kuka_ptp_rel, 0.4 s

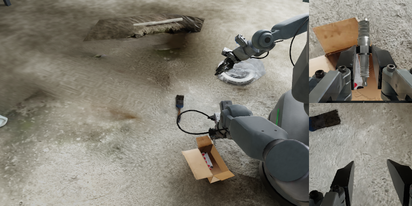R joints -81 36 4 116 65 -27 34, 371 -272 185, 57 5 -82, 9 -100 0, 40. L joints 32 -26 55 -113 -42 37 0, 272 150 141, 18 -34 -92, -89 -46 0, 18. Camera 261 808 993, 29 -63 -72, -91 -42 0

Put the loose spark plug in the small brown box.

L: PTP_REL {A1 4.71, A2 9.83, A3 1.62, A4 -2.96, A5 -3.61, A6 -6.57, A7 -5.46}
L: GRIP(0.0)
